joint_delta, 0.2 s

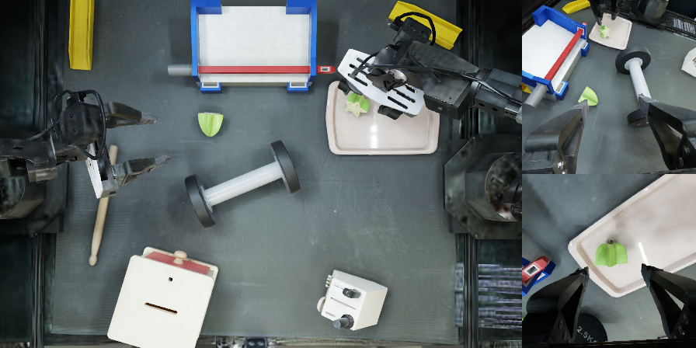R joints -34 1 33 1 57 87, 162 -202 68, -1 -1 -100, -51 -86 1, 60. L joints 14 -37 66 68 -1 -80, 74 161 171, 19 -86 -48, -92 -32 20, 61. Camera -1 1 854, 3 -1 -100, 1 -100 1

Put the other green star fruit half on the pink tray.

R501497494499502502501
